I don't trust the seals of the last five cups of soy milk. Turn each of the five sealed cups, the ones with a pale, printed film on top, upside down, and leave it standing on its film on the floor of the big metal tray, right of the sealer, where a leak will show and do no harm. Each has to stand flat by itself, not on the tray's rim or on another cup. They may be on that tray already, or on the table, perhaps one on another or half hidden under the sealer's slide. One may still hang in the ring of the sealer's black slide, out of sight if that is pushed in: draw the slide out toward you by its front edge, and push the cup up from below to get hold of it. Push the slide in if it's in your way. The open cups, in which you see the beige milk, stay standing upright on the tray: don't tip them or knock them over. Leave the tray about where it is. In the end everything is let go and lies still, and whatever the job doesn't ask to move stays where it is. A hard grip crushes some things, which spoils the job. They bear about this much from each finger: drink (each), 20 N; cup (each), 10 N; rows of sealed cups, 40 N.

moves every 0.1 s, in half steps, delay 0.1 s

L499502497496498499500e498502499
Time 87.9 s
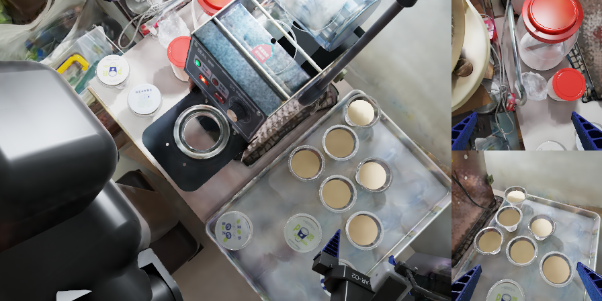C581 R568663238536559572590500456104e491632152 L449665377552582525544499410103e351614350

L494508493488490498500e495508496
L486516486474478495500e491518495
L481522476462468492500e486530491
L478528466450460490500e485538488
L481530454440456490500e486546486
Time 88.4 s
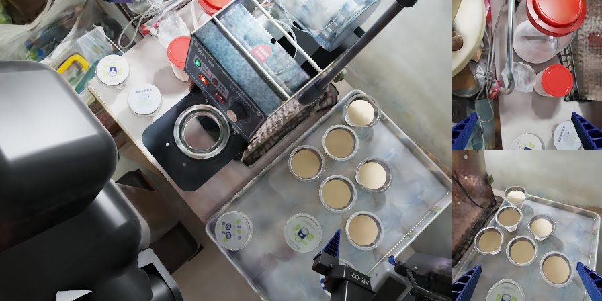C581 R568663238536559572590500456104e491632152 L446669371552584513561474426103e349619348

L485528443431452491500e488552487
L493522431424450493500e490558486
L499514423417452493500e492564482
L504504414412456495500e497570480
L509494412407460497500e501572479
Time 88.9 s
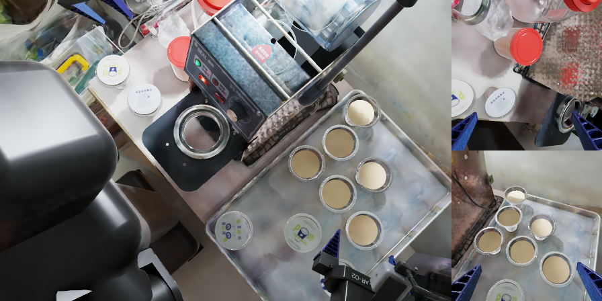C581 R568663238536559572590500456104e491632152 L444674352559577477578438493103e347634344

L514480409406466499500e507572481
L515468414407472504500e511570481
L515458420411482505500e517568483
L514450428417490505500e521564484
L510448438423496506500e523558483
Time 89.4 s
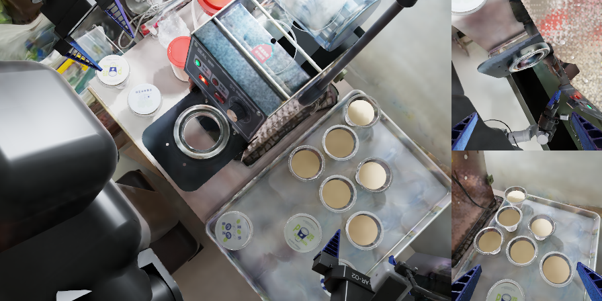C581 R568663238536559572590500456104e491632152 L447665329566543438575465556103e349651339

L506448449432502505500e525552486
L502452460440506506500e524544488
L500460470454506504500e521534491
L499470480467506503500e514526490
L500482489480504501500e510516495
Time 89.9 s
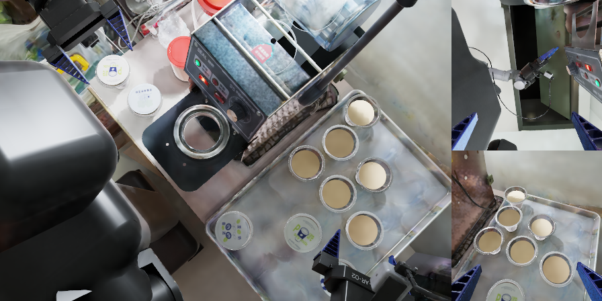C581 R568663238536559572590500456104e491632152 L448653319562510422579499562103e354661336

L501494496491502501500e504506500
hold
hold
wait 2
R502518488492498504500
R504536478487498506500
